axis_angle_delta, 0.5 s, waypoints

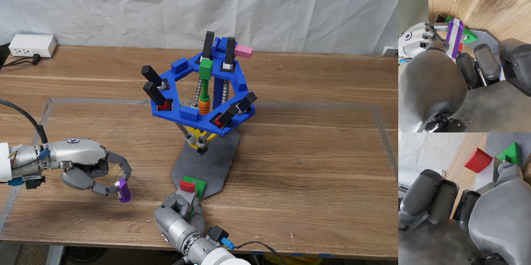R 412 60 56, 95 -18 -27, -19 -98 -1, 42, tips -33 -141 236, -31 -195 238, -7 -141 131, 15 -145 126, 32 -144 124. L 389 201 151, -22 -54 -81, 90 -44 5, 16, tips -46 148 235, -45 173 236, -18 134 146, 1 139 144, 16 150 121. Camera 2 10 853, 61 3 -79, 5 -100 1

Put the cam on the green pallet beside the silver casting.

right position: -0.1 0.1 0.1; gripper: 5.6; thumb: -0.3 0.6 0.1; index: -0.2 -0.5 0.0; ring: 0.0 0.0 0.0; little: 0.0 0.0 0.0
left position: 0.0 0.0 0.0; rotation: 0.44 0.78 -0.44 0.1; gripper: 0.0; thumb: 0.0 0.0 0.0; index: 0.0 -0.1 0.0
